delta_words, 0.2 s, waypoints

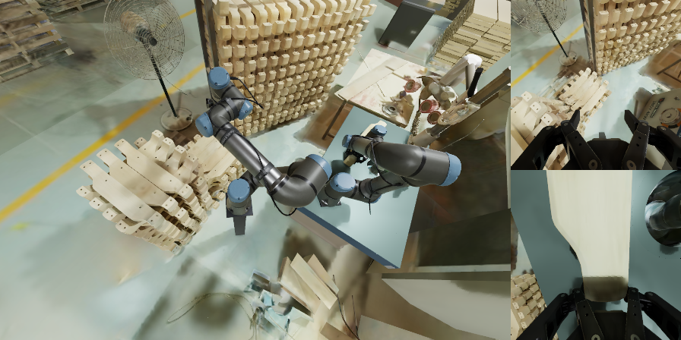R 752 1063 716, -1 100 -1, 71 0 -70, 63. L -123 689 755, -6 87 48, 99 1 11, 88. Camera 1113, 6 87 50, 100 -7 0

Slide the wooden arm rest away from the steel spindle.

R left 7 up 2 away 16 cw 2 close 41
